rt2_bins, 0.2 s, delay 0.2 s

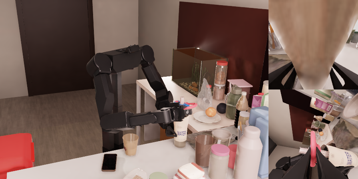R 626 -30 274, 5 100 -6, 31 -8 -95, 13. L 580 19 82, 94 -34 -1, -34 -94 0, 76. Base. Camera 1376 -1250 896, -64 69 -34, 73 68 0

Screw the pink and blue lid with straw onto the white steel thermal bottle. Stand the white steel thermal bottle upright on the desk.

0 128 128 125 128 128 128 255 128 128 128 128 128 128 71 128 128 128
